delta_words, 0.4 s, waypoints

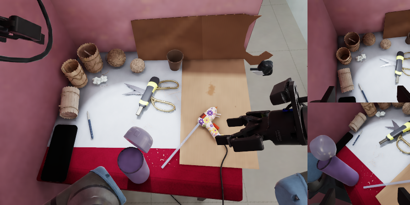R 133 522 200, -81 56 18, 51 51 69, 88. L -309 326 351, 8 87 49, 99 -1 -15, 88. Camera 753, -7 87 48, 100 7 0

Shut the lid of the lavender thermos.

R left 87 down 50 away 15 tipaway 15 ccw 15 tipleft 2
